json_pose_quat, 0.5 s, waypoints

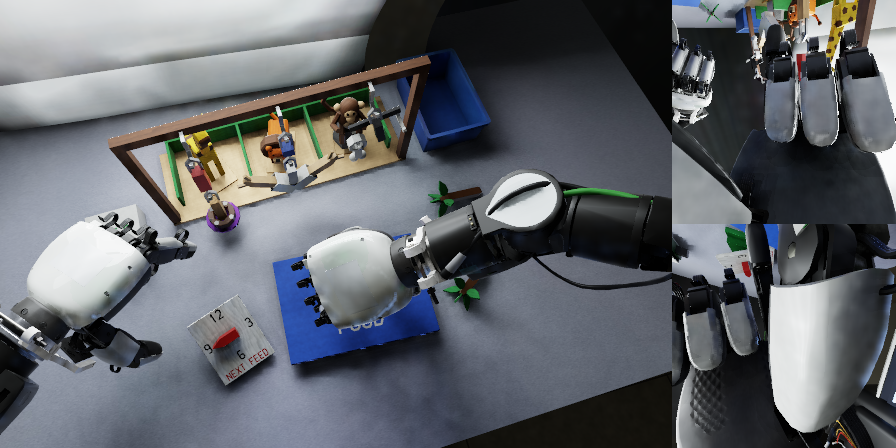R 362 -32 64, 0 -1 -100, 0 -100 1, 41, tips 22 106 81, 26 43 89, 23 74 8, 41 72 -2, 58 70 -13. L 389 193 92, -16 -68 -72, 86 -45 23, 98, tips 30 -136 69, 33 -13 82, 15 -76 6, 30 -74 -6, 46 -72 -18. Camera 225 27 636, 36 -7 -93, -20 -98 0
{"right": {"position": [0.362, -0.032, 0.064], "rotation": [0.003, 1.000, 0.000, -0.002], "gripper": 0.041, "thumb": [0.022, 0.106, 0.081], "index": [0.026, 0.043, 0.089], "middle": [0.023, 0.074, 0.008], "ring": [0.041, 0.072, -0.002], "little": [0.058, 0.070, -0.013]}, "left": {"position": [0.389, 0.193, 0.092], "rotation": [0.278, 0.813, 0.446, -0.250], "gripper": 0.098, "thumb": [0.030, -0.136, 0.069], "index": [0.033, -0.013, 0.082], "middle": [0.015, -0.076, 0.006], "ring": [0.030, -0.074, -0.006], "little": [0.046, -0.072, -0.018]}}

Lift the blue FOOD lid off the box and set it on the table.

{"right": {"position": [0.360, -0.025, 0.033], "rotation": [0.003, 1.000, 0.009, 0.001], "gripper": 0.037, "thumb": [0.022, 0.107, 0.081], "index": [0.025, 0.042, 0.089]}}
